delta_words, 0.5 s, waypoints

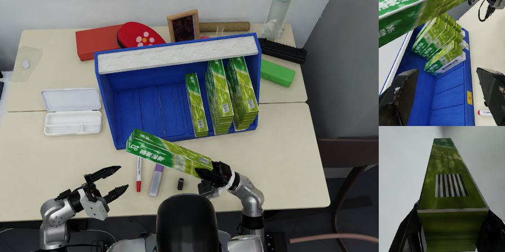R 33 775 232, -80 -56 22, 9 -47 -88, 34. L -165 782 197, 82 17 54, 21 79 -57, 59. Camera 1035, 1 91 40, 100 -1 0

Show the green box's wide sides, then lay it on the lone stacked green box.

R left 2 up 1 near 2 tipnear 1 ccw 1 tipleft 1 close 12 L right 0 open 1
